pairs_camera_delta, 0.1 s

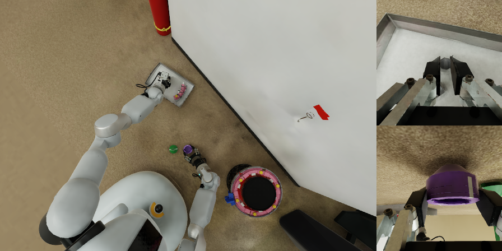R -7 154 1236, -46 -55 70, -79 61 -4, 58. L -136 -336 1256, 20 -58 79, 94 33 0, 16. Camera 1267, 0 -6 -100

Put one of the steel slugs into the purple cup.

R: position x=+0 y=+0 z=+0 rotation rx=+0.0 ry=+0.0 rz=+0.0 grip=-13 | L: position x=+13 y=+13 z=-39 rotation rx=-0.4 ry=+0.7 rz=+2.8 grip=-16
